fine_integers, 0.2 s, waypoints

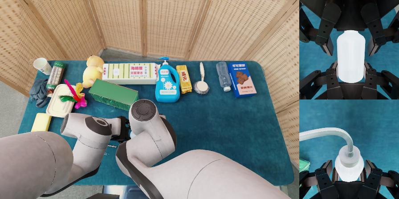R 385 50 120, -1 6 -100, -99 -11 0, 66. L 380 80 95, 8 -66 -75, -99 -12 0, 45. Camera 239 2 871, 39 3 -92, 8 -100 0
38454,5047,12009,-23141,20656,656,6560,38008,8017,9513,19183,-17045,7280,4501

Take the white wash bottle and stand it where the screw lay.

38369,5014,11908,-23134,20645,673,2459,38022,8043,9505,19174,-17043,7280,493
